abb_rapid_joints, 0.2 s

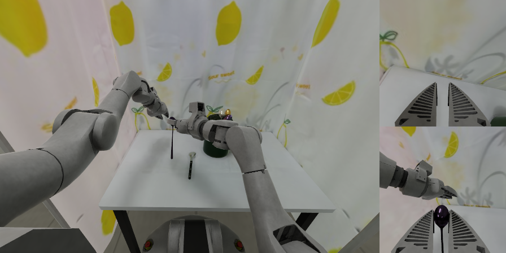R joints -71 7 -15 -114 21 -60 0, 412 106 242, 77 57 -29, 47 -81 -34, 35. L joints 23 6 7 -45 -36 60 16, 601 178 172, 69 -14 -71, 6 -97 25, 27. Base. Camera -238 25 592, 86 0 -50, 0 -100 0
T_ROB_R: MoveAbsJ [-71.4,7.5,-14.7,-114.3,20.9,-59.9,0.5], vmax, fine, tool0;
T_ROB_R: g_MoveTo 35.1;
T_ROB_L: MoveAbsJ [23.3,5.6,6.6,-45.1,-36.2,60.2,16.4], vmax, fine, tool0;
T_ROB_L: g_MoveTo 26.9;
Set_base [0.0,0.0,0.0];

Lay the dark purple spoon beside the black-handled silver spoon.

T_ROB_R: MoveAbsJ [-70.0,8.1,-13.6,-111.2,25.2,-62.7,-2.6], vmax, fine, tool0;
T_ROB_R: g_MoveTo 24.0;
T_ROB_L: g_MoveTo 28.7;
